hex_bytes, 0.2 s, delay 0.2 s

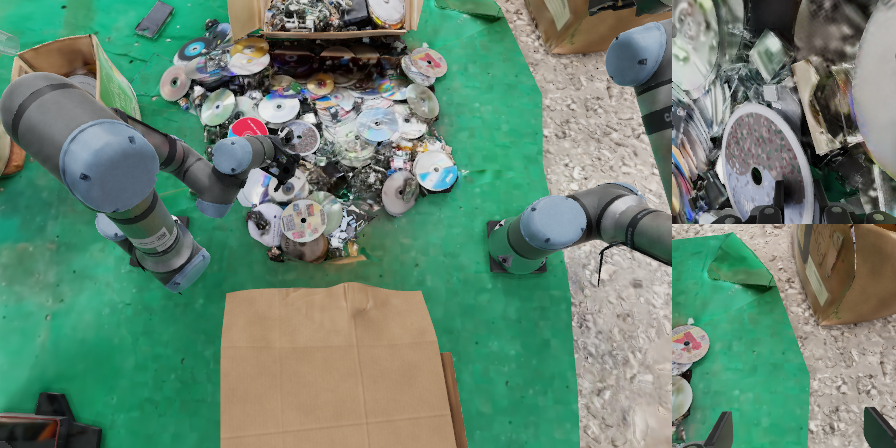R 543 688 660, 2 88 48, 100 0 -4, 88. L -140 1067 563, 28 82 50, -54 56 -63, 21. Camera 1125, -1 95 30, 100 1 0

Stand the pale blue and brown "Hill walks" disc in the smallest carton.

80080080080080080000080D7DD7A080C7FF803FF6
